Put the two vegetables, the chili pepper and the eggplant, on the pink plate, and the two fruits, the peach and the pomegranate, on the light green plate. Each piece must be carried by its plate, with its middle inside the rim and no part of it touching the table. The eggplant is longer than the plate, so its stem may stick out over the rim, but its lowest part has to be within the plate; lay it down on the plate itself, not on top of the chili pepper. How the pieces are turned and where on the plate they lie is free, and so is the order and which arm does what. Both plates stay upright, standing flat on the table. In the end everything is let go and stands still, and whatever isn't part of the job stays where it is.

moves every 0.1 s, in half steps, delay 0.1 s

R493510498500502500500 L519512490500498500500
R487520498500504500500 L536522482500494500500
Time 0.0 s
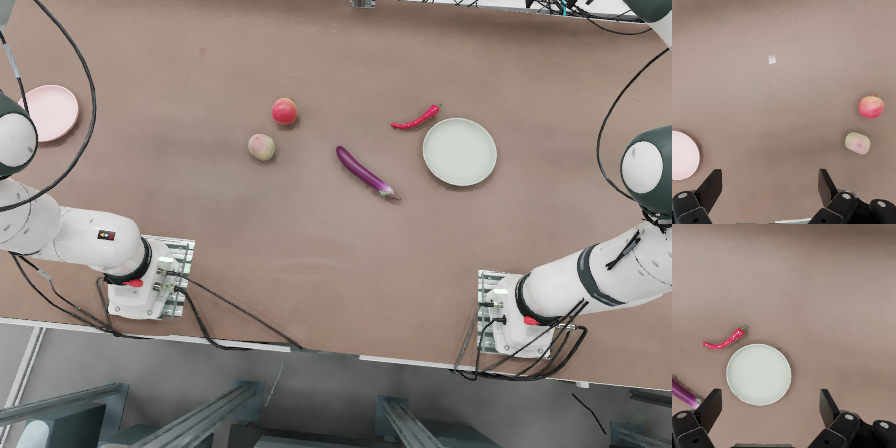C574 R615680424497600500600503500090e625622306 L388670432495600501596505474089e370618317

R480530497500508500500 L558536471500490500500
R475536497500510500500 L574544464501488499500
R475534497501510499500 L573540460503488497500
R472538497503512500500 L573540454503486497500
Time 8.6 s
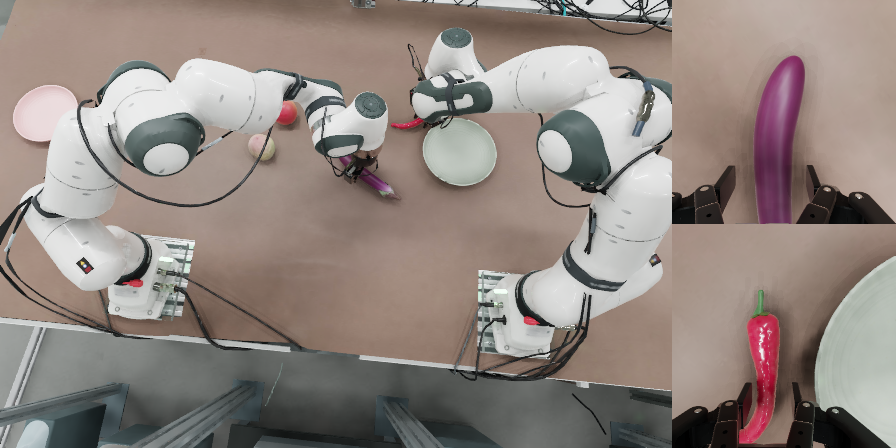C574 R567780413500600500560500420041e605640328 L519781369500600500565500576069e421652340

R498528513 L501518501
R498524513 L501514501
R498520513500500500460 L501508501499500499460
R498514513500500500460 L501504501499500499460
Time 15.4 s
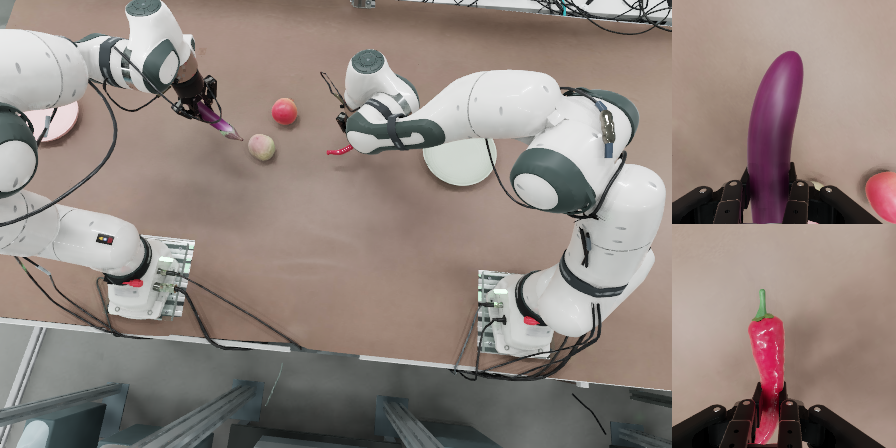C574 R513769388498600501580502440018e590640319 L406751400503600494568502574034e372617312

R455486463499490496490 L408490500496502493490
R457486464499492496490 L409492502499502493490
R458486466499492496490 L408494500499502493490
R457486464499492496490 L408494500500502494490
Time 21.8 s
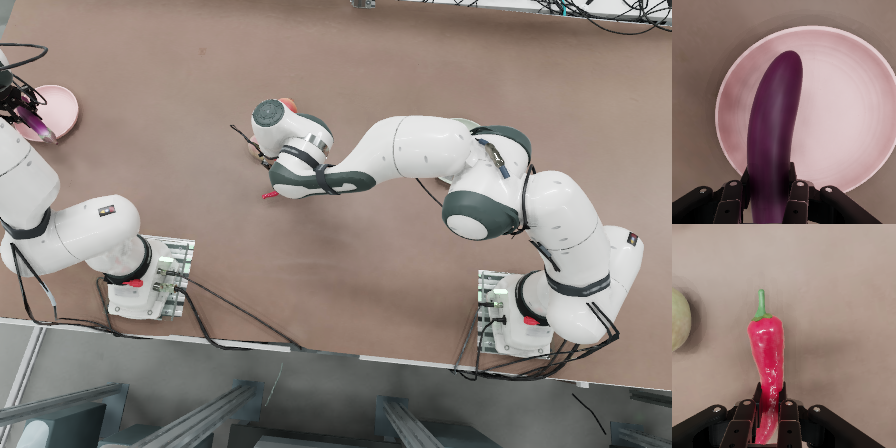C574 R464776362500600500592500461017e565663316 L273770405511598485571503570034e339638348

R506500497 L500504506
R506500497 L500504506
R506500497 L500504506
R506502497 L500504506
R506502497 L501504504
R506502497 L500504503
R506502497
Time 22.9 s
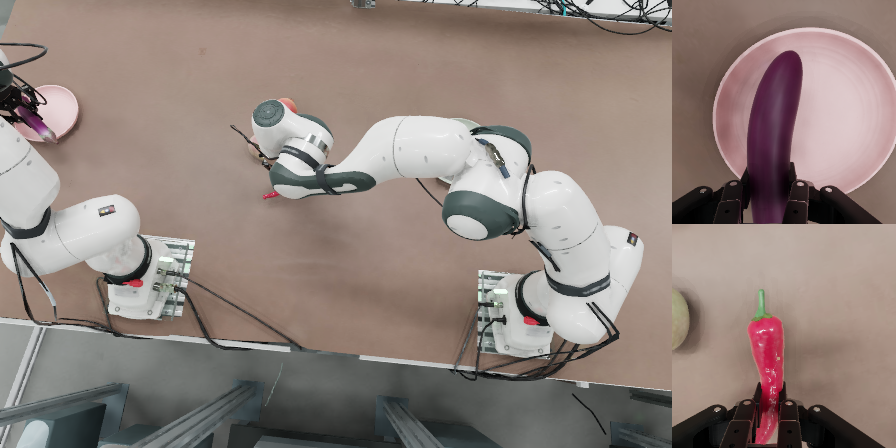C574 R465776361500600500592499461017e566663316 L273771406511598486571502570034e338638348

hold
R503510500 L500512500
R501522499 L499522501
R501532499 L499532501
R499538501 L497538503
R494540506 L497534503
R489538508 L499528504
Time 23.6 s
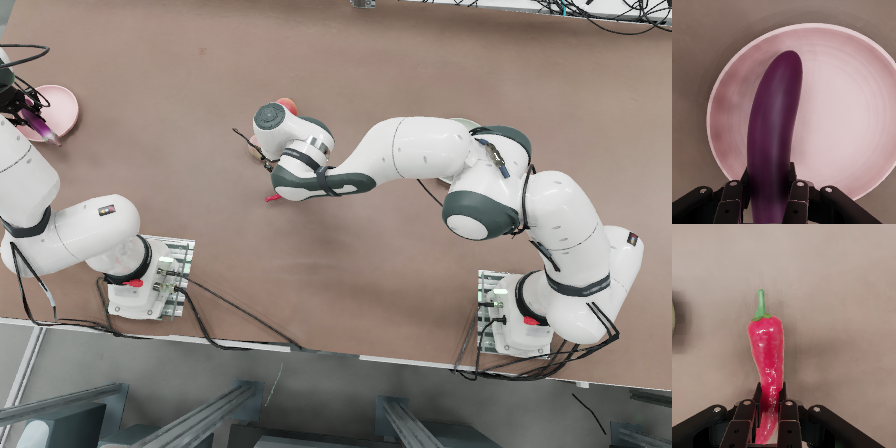C574 R466778360502600499592498461017e565663316 L273775405512598486571501570034e337640350

R487532510503500506527 L499516504501500501522
R486524511503500506527 L499508504501500501522
R486518511503500506527 L497502503503500500522
R487516513501502504517 L497502503503500500515
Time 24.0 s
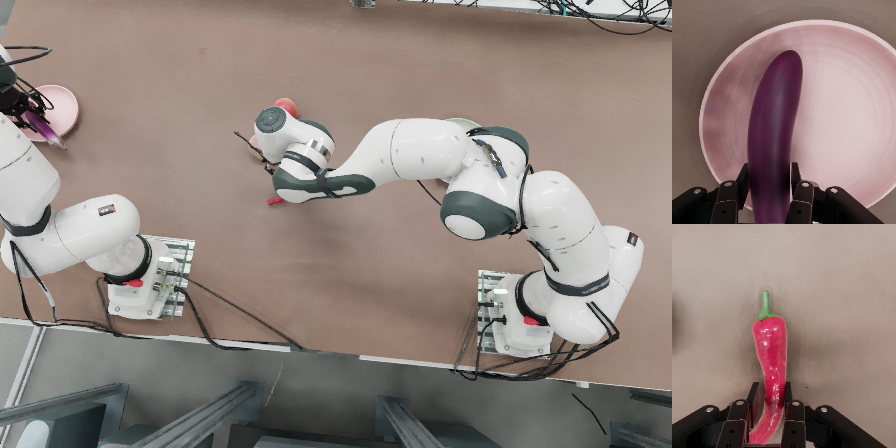C574 R467781360502600499592498461032e565664316 L273778406512598486571502570047e337641351

R489514511501502504505
R489514511
R487492510 L499488504
R487470510 L497474506
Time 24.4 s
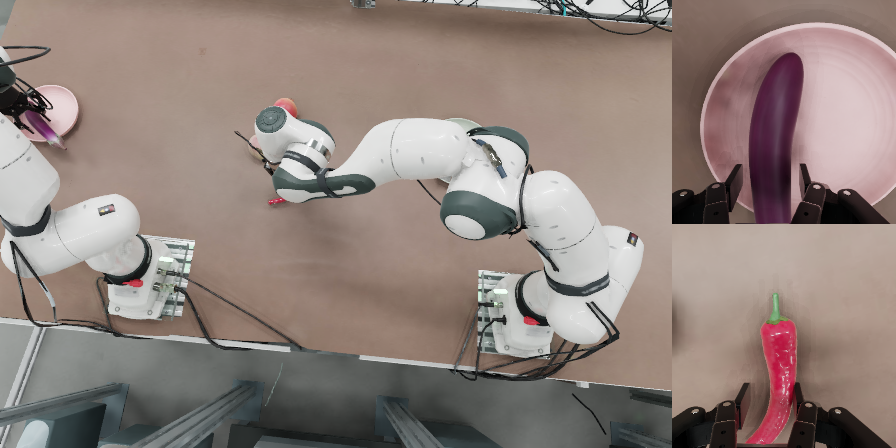C574 R467781360502600499592498461044e565664316 L273778406512598487571501570056e336641351

R487436510503496506500 L496448507
R487404510504494507500 L496424507
R490396510507480510513 L496398504497500500533
R493400510508466514513 L493380501497500500533
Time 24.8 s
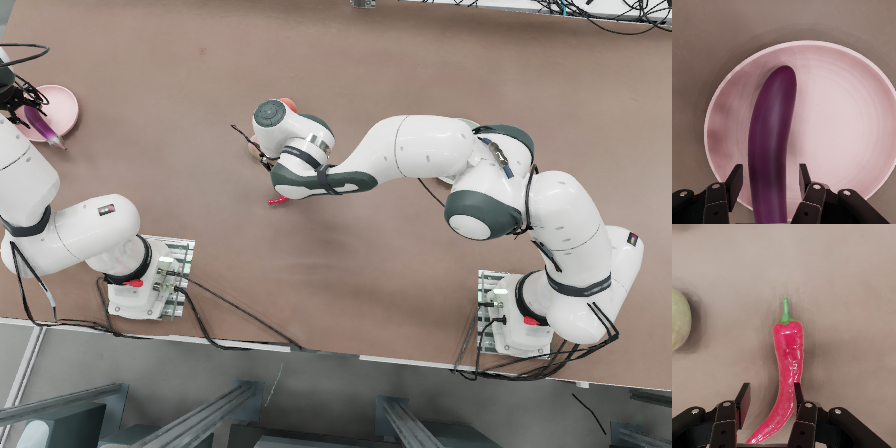C574 R464772362499600501592501461044e567661315 L272773409512599488571500570057e337640350

R496418513511456514524 L492380497496500501532
R494434520514452517512 L490388490494500503520
R487452530515452519522 L492408486493500504508
R481462535515452519511 L493426484491500506500
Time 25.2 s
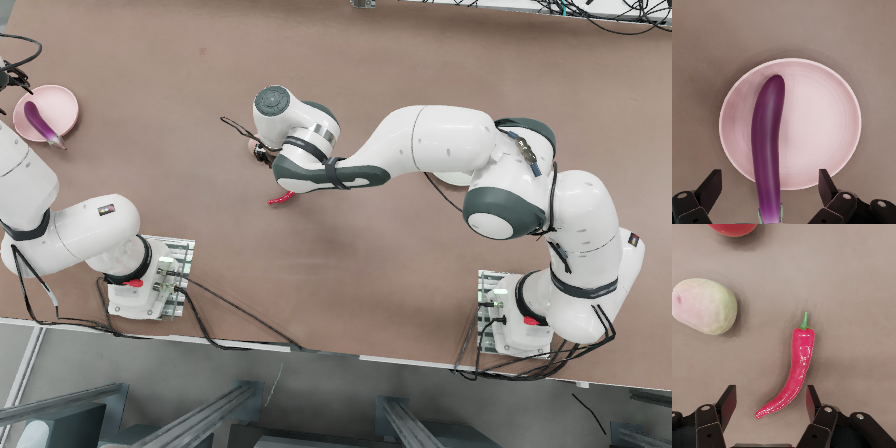C574 R463758364492599506598509480068e571653314 L271757412514599490571497570089e338636346

R475474541518452519521 L495452480491498506500
R471482548518452519510 L496472479491498506500
R471490542521452519510 L497484477490498504500
R474496536522452517500 L499488476490498504500
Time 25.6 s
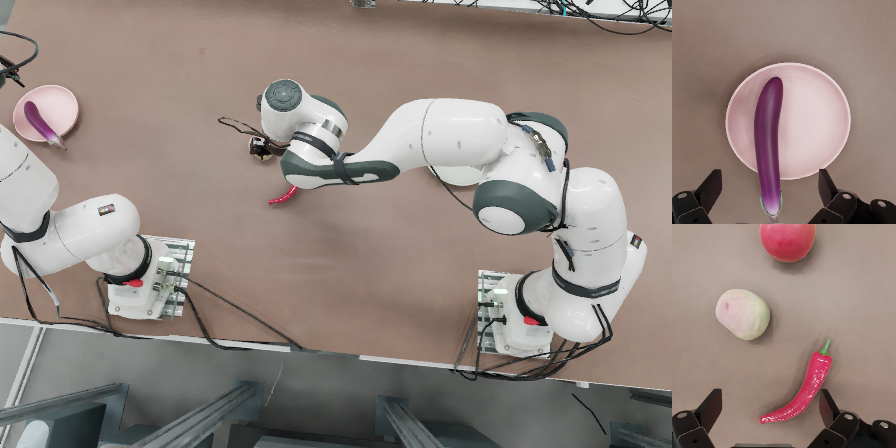C574 R460753370482598512598517504089e574650315 L270751413513599491572497569089e339635344

R471502542524452516500 L499488476490498504500
R467506549525454514500 L497488477491498506500
R463510553521460513500 L496488479491498506500
R460518553515470510500 L496488479491498506500
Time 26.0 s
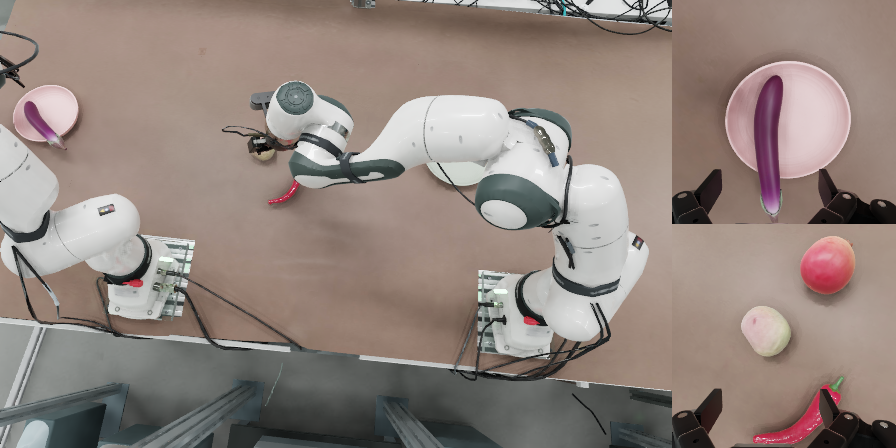C574 R457753376473594518593521529089e575650317 L270751412514599491572497569089e339635344

R457524548511476509500 L496488479491498506500
R454524545508482509500 L496488479491498506500
R456520538507486510500 L496488479491498506500
R459520535506490509500 L499488482491496506500
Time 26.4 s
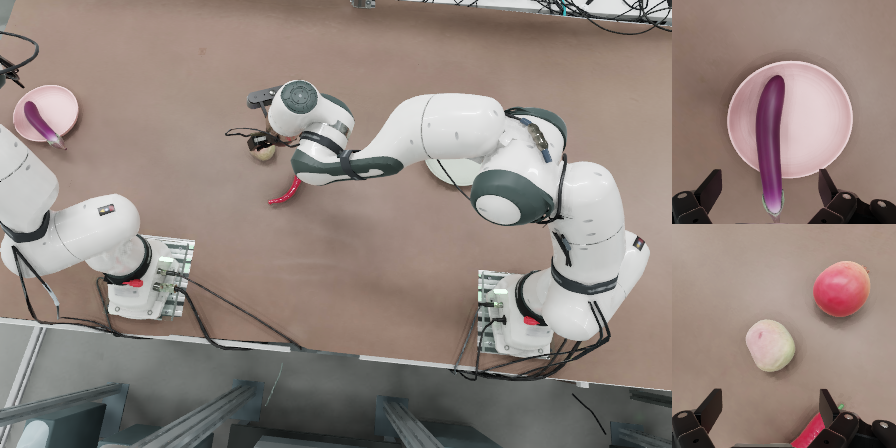C574 R455754380469593520589521540089e575653319 L270751412513599490572498569089e339634344

R463520531504494507500 L503488489494498503500
R464520529503496506500 L506490494
R464522529501496507500 L506494497
R464522529501496507500 L504496496
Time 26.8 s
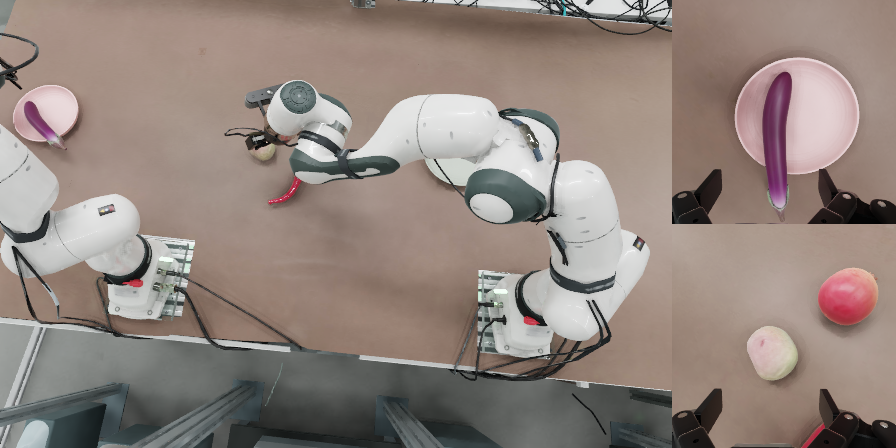C574 R453756382468592521589521541089e574656320 L269750410512598487572500570089e339634343

R466522528503496506500 L504498496
R469518522501496504500 L503498497
R471514519501496504500 L503498497
R474510517501496504500 L503498497
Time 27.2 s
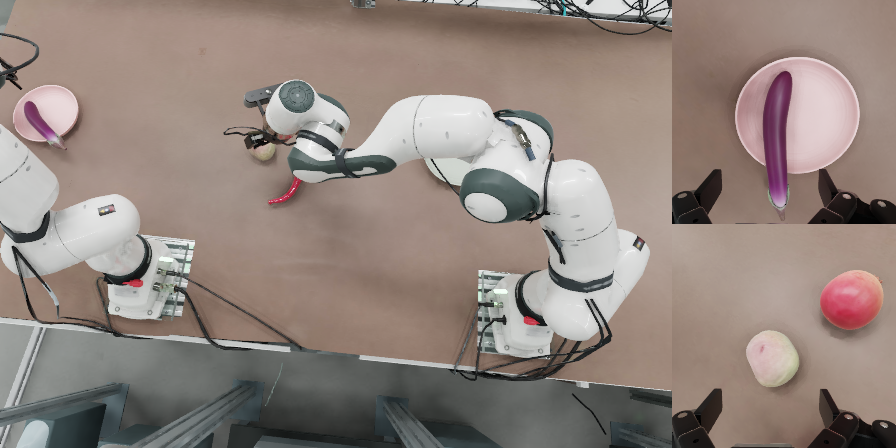C574 R451758384468592521588522542089e573658321 L269750410512598487572500570089e340634343

R476510515501496504500 L504498499
R479508515 L504498499
R479510515 L504498499
R479510515 L503498497
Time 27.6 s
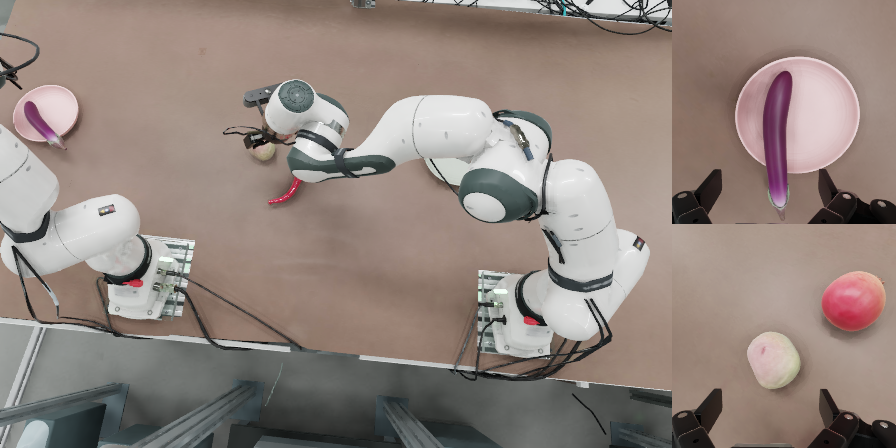C574 R451758384467592521588522542089e572659321 L269750410512598487572501570089e340634343

R479510515
R479510515
R479510515
R480508514
R483504511
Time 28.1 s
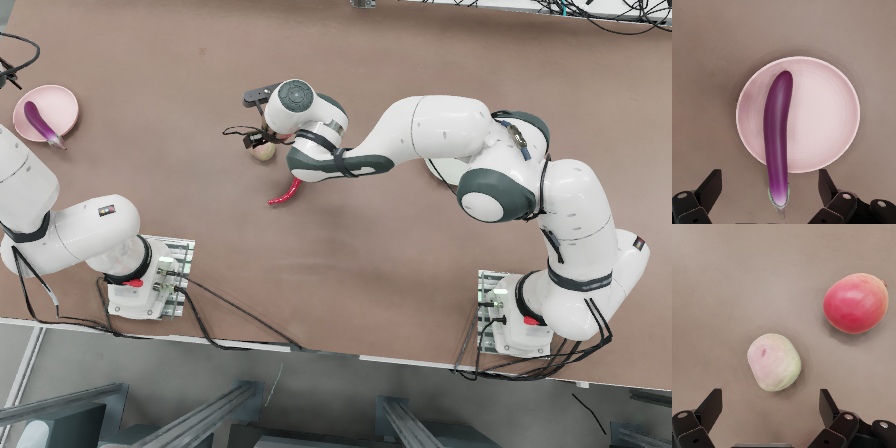C574 R450759385467592521588522543089e572660322 L269750410512598487571501570089e340634343

R487500507
R493496501
R496494499
R500492497
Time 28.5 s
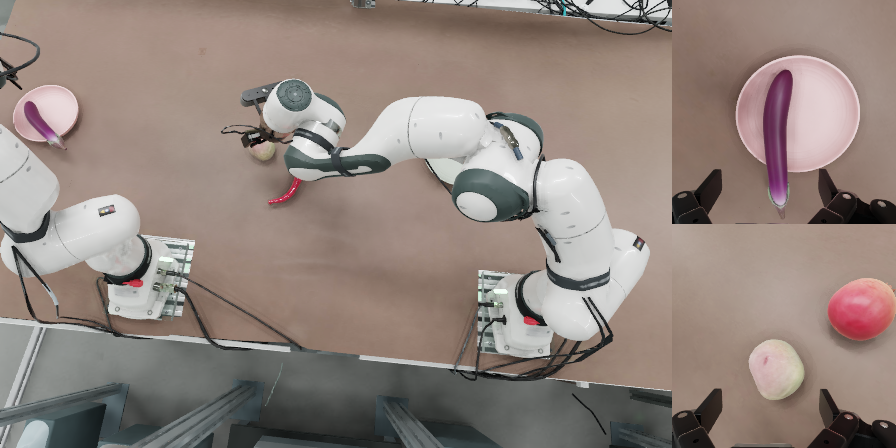C574 R448760386466592521587523543089e571662323 L270750410512598486571501570089e340634343

R500494497
R500494497
R500494497
R501494496
R501494496
R501496496
R501496496
R501496496
R497514500503494500500
R494532506506486497500
R487552510510478496500
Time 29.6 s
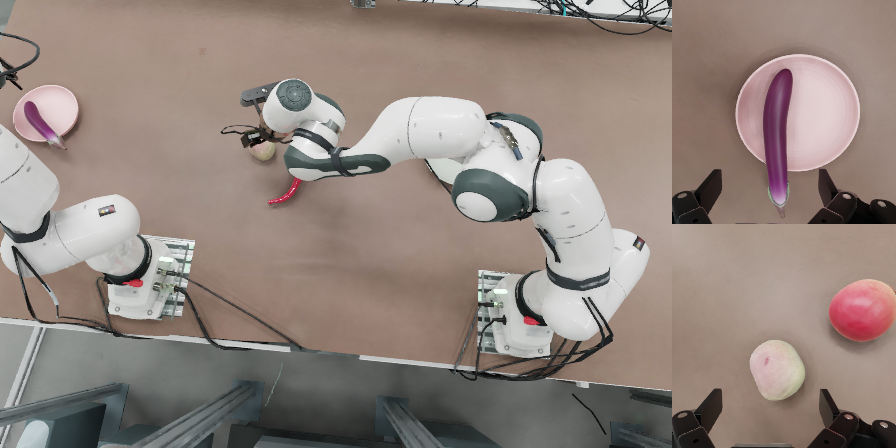C574 R448761386466592521587522545089e571663323 L270750410512598487571501570089e340634343

R479566515511472494500
R473570518510478496500
R467562518507486499500
R469548517506492500500
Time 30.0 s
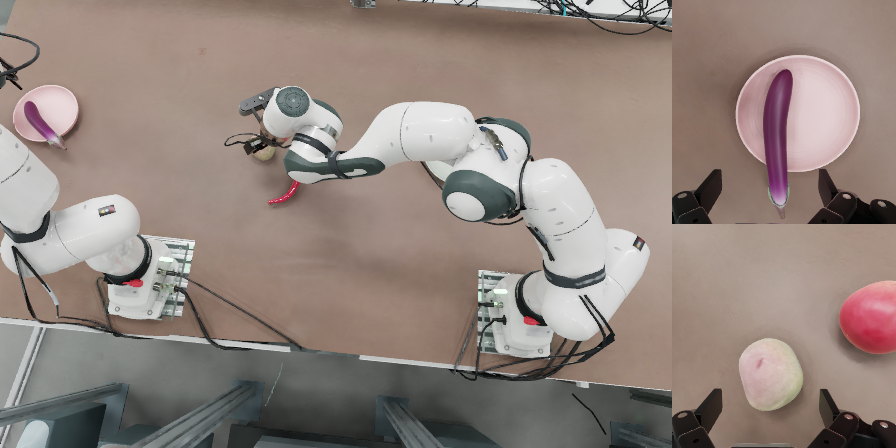C574 R447770388466592520581518555089e568670324 L270750410512598487571501570089e340634343

R472536514
R476526512
R481518510
R486514508
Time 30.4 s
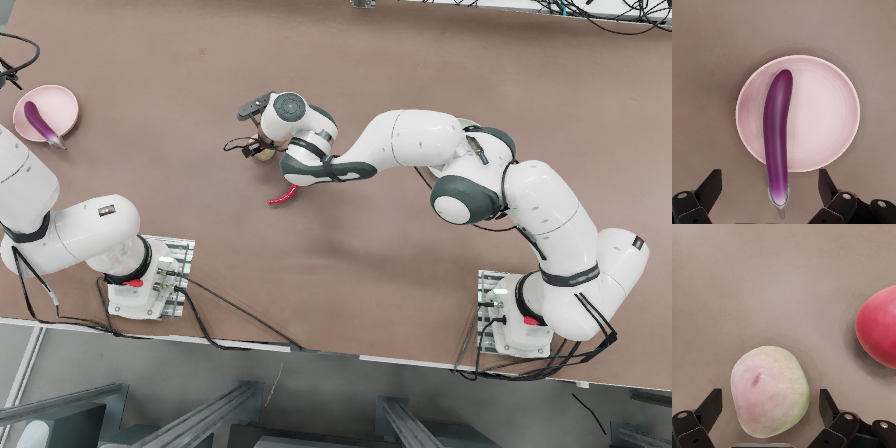C574 R444777389465592520580518558089e566679325 L270750410512598487571501570089e340634343

R490510507
R491510506
R493510504
R493512504
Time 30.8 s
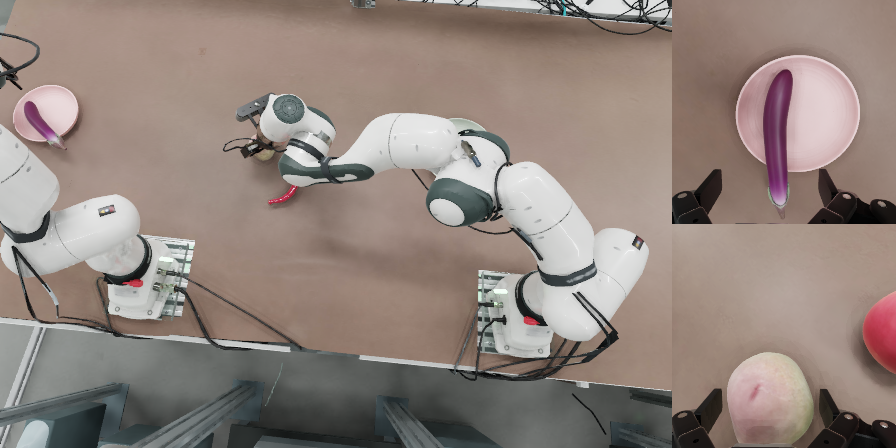C574 R442780390464591520580518558089e565683325 L270750410512598487571501570089e340634343

R496508501503500497460
R499504501503500497460
R500498500501500496460
R500496500503500497460
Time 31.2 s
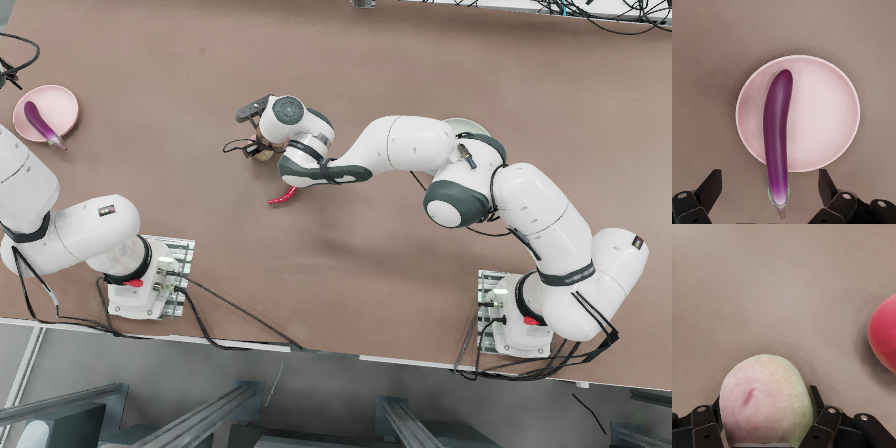C574 R441782391464591520580519558069e564685325 L270750410512598487571501570089e340634343

R500496500501500496460
R501496499501500496460
R501496499501500496460
R501496499501500496460
